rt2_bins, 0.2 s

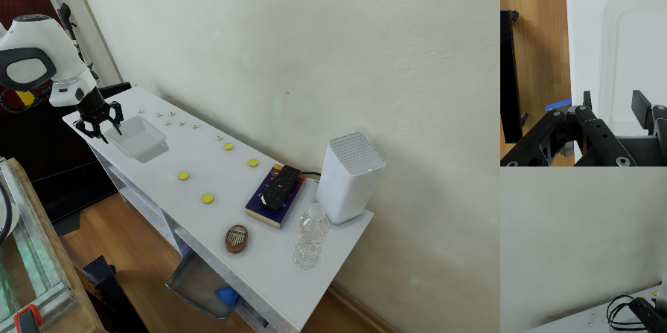R 331 205 99, 9 0 -100, 100 3 9, 46. Camera 191 -573 577, 50 51 -70, 70 -72 -3

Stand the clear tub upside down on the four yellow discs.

0 128 128 128 128 128 128 123
